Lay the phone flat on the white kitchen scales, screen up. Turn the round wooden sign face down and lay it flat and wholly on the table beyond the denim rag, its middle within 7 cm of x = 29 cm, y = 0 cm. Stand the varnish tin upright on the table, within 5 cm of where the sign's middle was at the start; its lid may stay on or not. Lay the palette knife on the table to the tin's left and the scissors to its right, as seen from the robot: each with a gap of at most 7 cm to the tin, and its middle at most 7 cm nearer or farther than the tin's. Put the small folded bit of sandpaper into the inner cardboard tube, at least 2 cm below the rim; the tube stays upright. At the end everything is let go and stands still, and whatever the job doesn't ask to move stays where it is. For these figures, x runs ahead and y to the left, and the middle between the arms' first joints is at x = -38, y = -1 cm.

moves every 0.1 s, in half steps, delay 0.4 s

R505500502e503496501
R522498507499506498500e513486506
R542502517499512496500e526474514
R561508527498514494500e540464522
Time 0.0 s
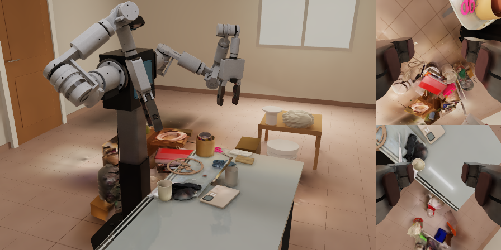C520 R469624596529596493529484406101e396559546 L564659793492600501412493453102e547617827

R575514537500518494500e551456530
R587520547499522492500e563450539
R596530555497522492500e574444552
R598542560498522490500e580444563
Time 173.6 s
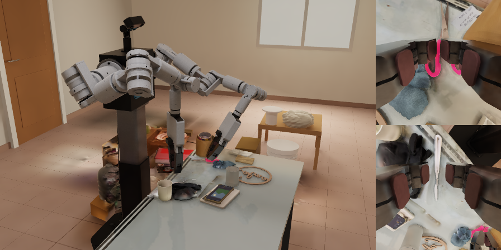C520 R487701649499600500469499595041e456556582 L532716713451587495491501600021e539617782

L496500499
L495500498
L497502497e498494494
L497502497e498494494
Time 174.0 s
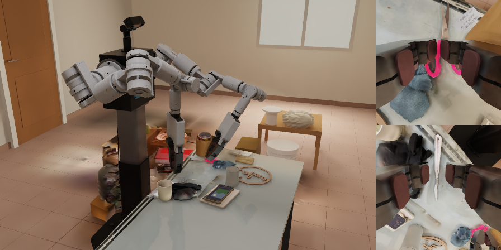C520 R487701649499600500469499595041e456556582 L531716712450587495491501600021e539617782

L497500499
L497500499
L495502498
L495504498
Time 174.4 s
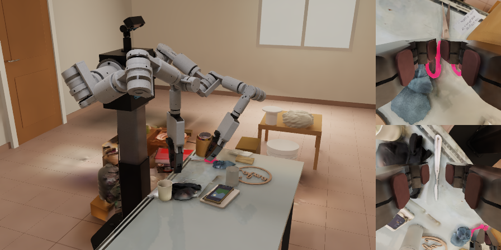C520 R487701649499600500469499595041e456556582 L530716711450587495491501600021e538618782

L495504498
L495502498
L495502498
L497500497501498502500
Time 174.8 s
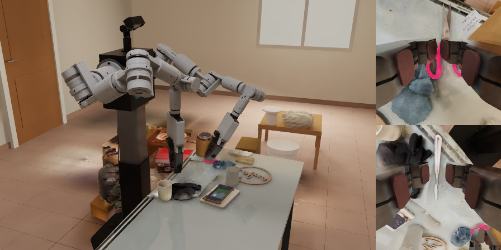C520 R487701649499600500469499595041e456556582 L529717711451587494491501600021e538618782

L497500497
L497500497
hold
L497502499
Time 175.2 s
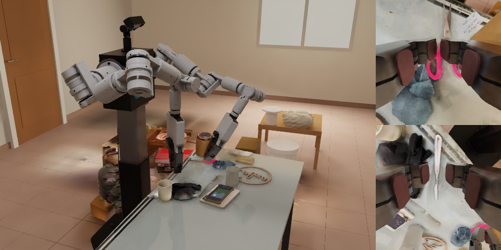C520 R487701649499600500469499595041e456556582 L528717710450587494491501600021e538619782

L497500497
L497500497
L495502498
L497502497
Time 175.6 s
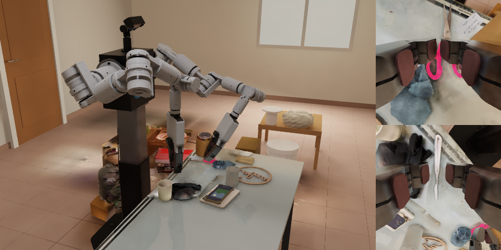C520 R487701649499600500469499595041e456556582 L528717710450586494490501599021e538619782

L497500497500498500500
L497500497
L496502499
L495502498
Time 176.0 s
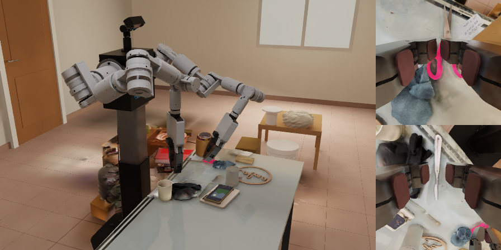C520 R487701649499600500469499595041e456556582 L527717710450586494490501599021e538619782

L497502497501498502500
L497500497
hold
L497502499
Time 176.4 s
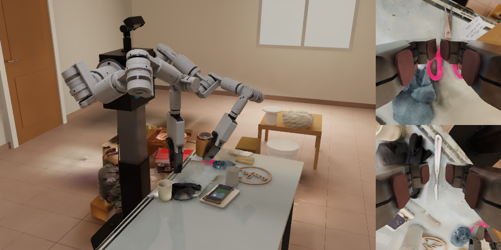C520 R487701649499600500469499595041e456556582 L526717708450586494489501599021e538620782

L497502497500498500500
L497500497500496500500e505504513
L497500497e507502512
L497502499500498500500
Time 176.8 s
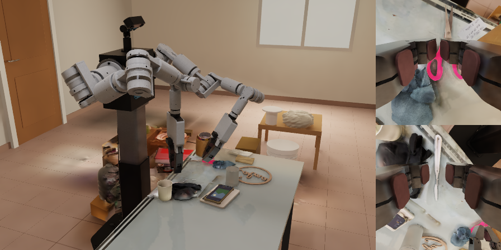C520 R487701649499600500469499595041e456556582 L526717708449586494488500599021e538620782

L497502497
L497500497500498500500
L497500497500496500500
L497502497
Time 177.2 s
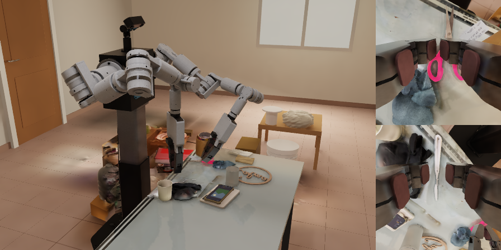C520 R487701649499600500469499595041e456556582 L525717707449586493487501599021e538621783

L497502497501498502500
L497500497
L499500496500498500500
L499500496500496500500
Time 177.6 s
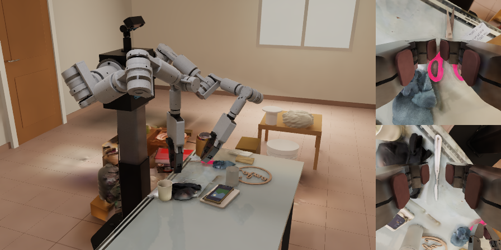C520 R487701649499600500469499595041e456556582 L524717707449586492485501599021e538622784

hold
L497502497498498501500
L497502497498496501500
L497500497
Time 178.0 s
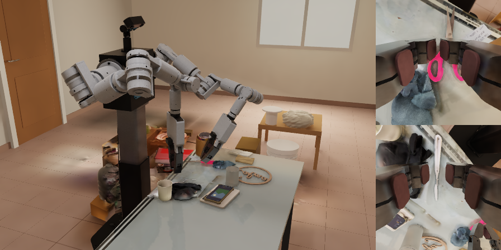C520 R487701649499600500469499595041e456556582 L523717706449585491483500599021e538622784

L497500497500496500500
L497500497
L499502496e504496505
L498502494500496500500
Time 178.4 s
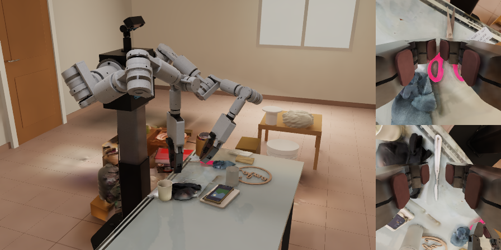C520 R487701649499600500469499595041e456556582 L523717705449585489481501598021e538624786

L497500499
L497500499500498500500
L499502496501496502500
hold
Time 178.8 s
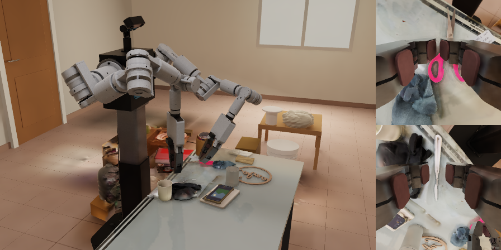C520 R487701649499600500469499595041e456556582 L522716704449585488479501598021e538625787

hold
hold
L500500500
hold
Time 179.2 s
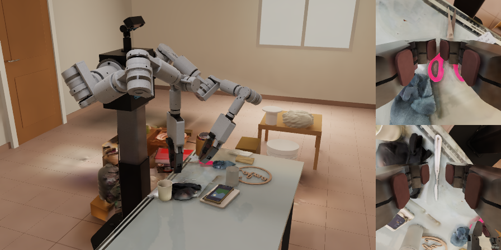C520 R487701649499600500469499595041e456556582 L522717704449585487476501597021e538625787

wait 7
L493482492499506498500
L488464483496510495500
L489476487494522489500
L489492493491532488500
L488496496491532486500
L489498498491532486500
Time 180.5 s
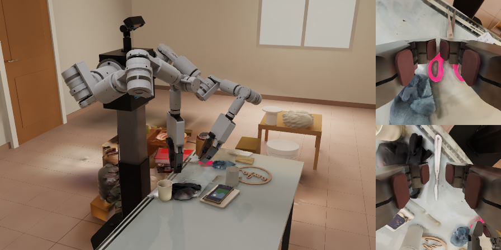C520 R487701649499600500469499595041e456556582 L521715703449585488478501597021e538625787

L488498496491534486500
L488498496493534486500
L488498496493534486500
L489500498491534486500
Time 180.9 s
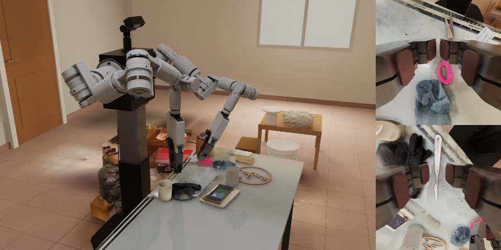C520 R487701649499600500469499595041e456556582 L519712702455589493500508600021e537623783

L489498498491534486500
L489498498491532486500
L488498496491532486500
L489500498491534486500e486520490
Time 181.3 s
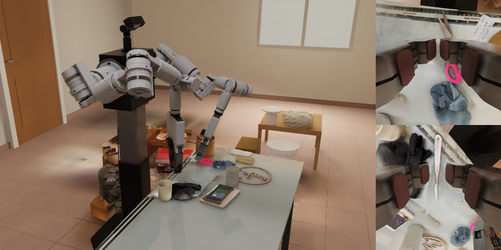C520 R487701649499600500469499595041e456556582 L516712701464593498527513595021e536622780

L489500498491534486500e484524491
L483498495491532488500
L486498497491532488500
L489500498493530488500
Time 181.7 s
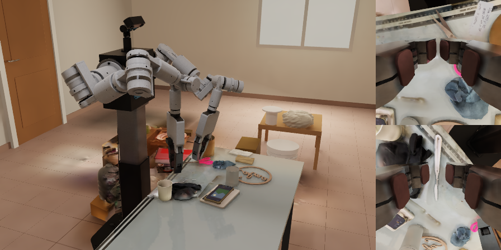C520 R487701649499600500469499595041e456556582 L514712701474597499552515584021e536622779

L493500498495520491500e487520494
L496498499495518493500e486526497
L490500497495520491500
L490500497495520491500
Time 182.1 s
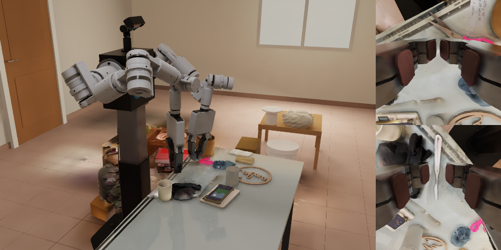C520 R487701649499600500469499595041e456556582 L511711700483599498573514567021e534626778

L496500499496512495500
L497500499496512495500e489520498
L496500499496516495500e486524497
L494500500496514495500
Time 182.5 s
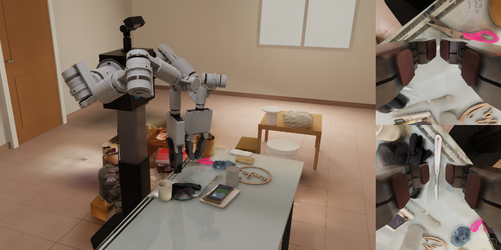C520 R487701649499600500469499595041e456556582 L510711700490599496583511555021e532629778

L493500498495514493500
L496500499499510496500
L496500499499510496500e488518496
L496500499496512495500e484524497
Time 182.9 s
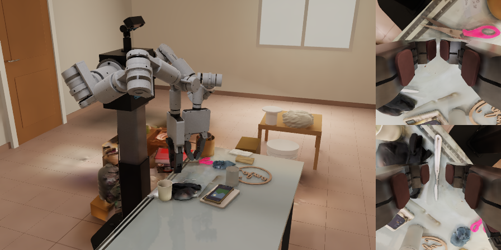C520 R487701649499600500469499595041e456556582 L509711700493600495588508546021e531632778

L491500499496514495500
L495500498496514495500
L496500499496512495500
L496498499496512495500e487518500
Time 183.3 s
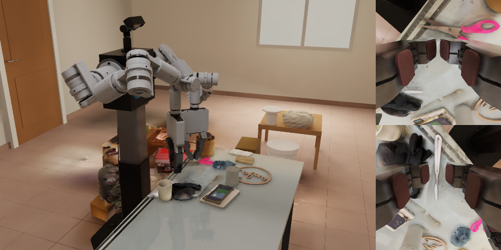C520 R487701649499600500469499595041e456556582 L509711700497600493593505537021e530634778

L496500499498514494500e484522497
L490500497496514495500
L493498498496512495500
hold
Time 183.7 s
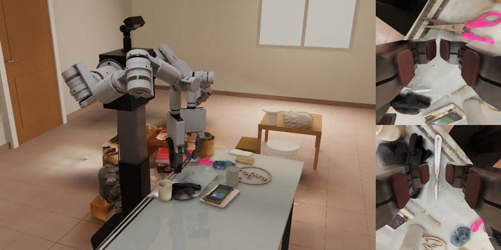C520 R487701649499600500469499595041e456556582 L507711699500600490596503527021e529636778

hold
hold
hold
L499516503e498508505
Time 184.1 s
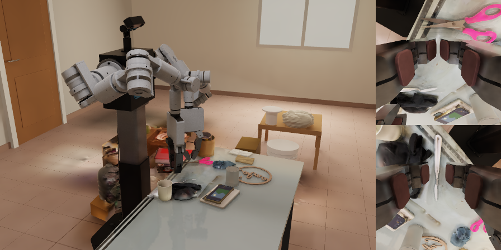C520 R487701649499600500469499595041e456556582 L506710698502599487598500519021e527639779

L498542505e493524517
L494546506e493526517
L496524506e497512510
L499506503
hold
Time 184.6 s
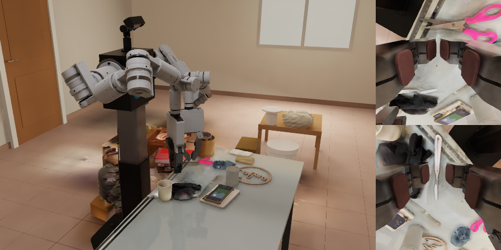C520 R487701649499600500469499595041e456556582 L506713699503599487598500518021e527639779

hold
hold
L500502500
L500504500
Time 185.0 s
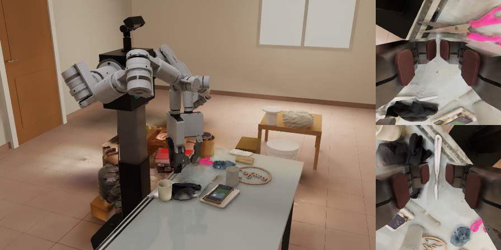C520 R487701649499600500469499595041e456556582 L505718699503599488598500518021e526643782

hold
L498502501e489514498
L500504500e487516498
L500506500
L497504499
hold
L500502500
hold
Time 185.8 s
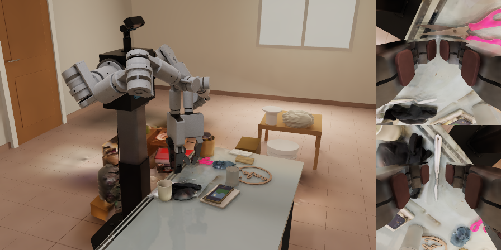C520 R487701649499600500469499595041e456556582 L506719700503599488598499518021e525644782

L500502500
L500502500
L500502500
L500504500
hold
L500500500
hold
L500498500
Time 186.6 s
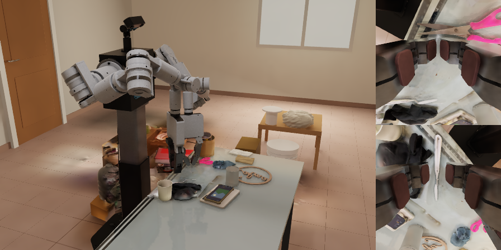C520 R487701649499600500469499595041e456556582 L506720700503599488598499518021e525645782

L500496500
hold
L499500503
L499500504
L499500504
L499500504
L497500503500502500500
L497502503500504500500
L499502504500506500500
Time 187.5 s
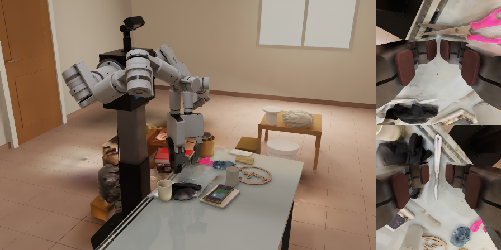C520 R487701649499600500469499595041e456556582 L505719700503599488598499518021e525645782

L499500504
L498500505500504500500
L498500505500506500500
L499500504e492510501
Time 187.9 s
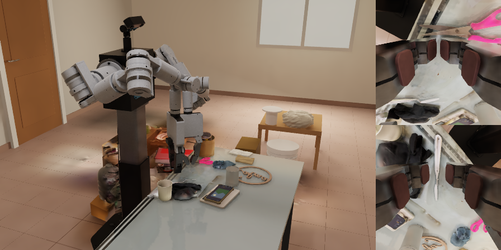C520 R487701649499600500469499595041e456556582 L505719701502599487599500516021e525645783

L499502503500504500500e492510501
L494502502
L498500505500504500500
L499500504500506500500
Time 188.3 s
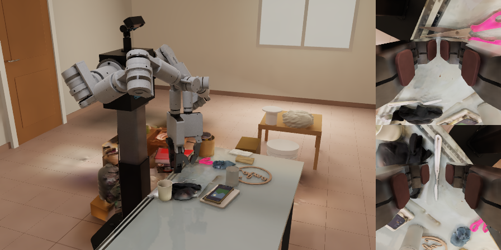C520 R487701649499600500469499595041e456556582 L504719702502599488599499512021e525645784

L499500504
L499500503500504500500
L499502503500506500500
L499500504500506500500
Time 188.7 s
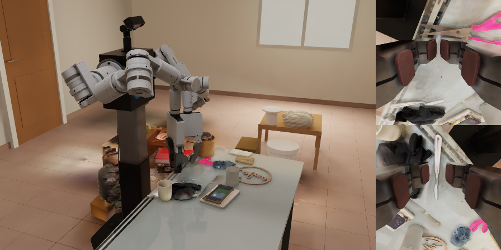C520 R487701649499600500469499595041e456556582 L504719703501599488600500509021e525646784

L499500504
L499500504500504500500e492510501
L499502504500506500500e492510503
L497502503500506500500
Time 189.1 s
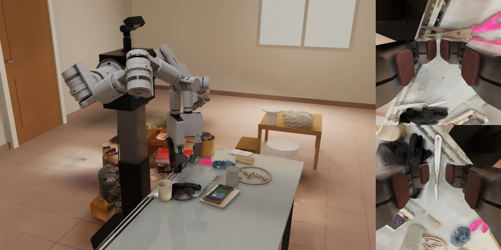C520 R487701649499600500469499595041e456556582 L503719704501599488600500505021e525647785

L498500505500506500500
L498500505500506500500
L499500504500506500500
L499500503500506500500
